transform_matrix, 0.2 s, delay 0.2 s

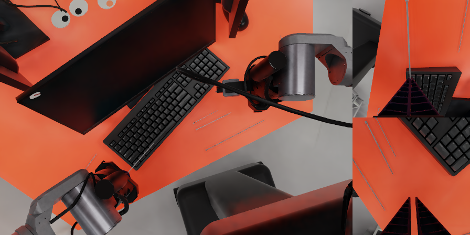R 289 -103 59, 3 16 -99, 97 -23 0, 12. L 171 299 67, 4 -5 -100, 85 52 1, 1. Camera 203 138 866, 10 -3 -99, -30 -95 0
right matrix: 0.229 0.973 0.034 0.289 0.960 -0.231 0.157 -0.103 0.161 -0.004 -0.987 0.059; gripper: 0.012
left matrix: -0.519 0.854 0.040 0.171 0.852 0.521 -0.047 0.299 -0.061 0.009 -0.998 0.067; gripper: 0.001

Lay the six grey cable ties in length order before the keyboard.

right matrix: 0.372 0.927 0.043 0.309 0.919 -0.374 0.121 -0.149 0.129 -0.006 -0.992 0.059; gripper: 0.011
left matrix: -0.470 0.882 0.030 0.164 0.881 0.471 -0.049 0.247 -0.057 0.004 -0.998 0.067; gripper: 0.000
